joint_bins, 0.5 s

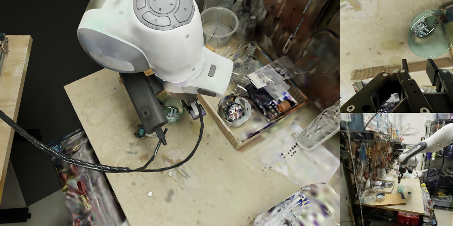R joints -18 21 5 -107 13 137 -43, 655 -123 105, 16 14 -98, -35 93 8, 33. Camera 583 -431 673, 4 45 -89, 100 -7 1

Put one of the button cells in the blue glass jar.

124 129 115 130 121 121 149 95
